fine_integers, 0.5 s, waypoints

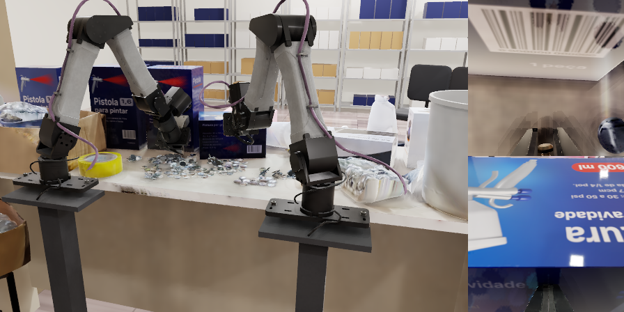R 416 -33 112, 90 33 -30, 34 -94 2, 0. L 410 165 16, 66 2 -76, 8 -100 4, 8. Camera -741 -349 392, 92 26 -30, 27 -96 0
41637,-3305,11175,-23441,-4305,-17308,0,41047,16468,1632,29290,1474,10955,798

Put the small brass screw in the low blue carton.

42247,-3057,12832,-22663,-3820,-17771,0,37365,17701,10175,30348,1537,8979,270
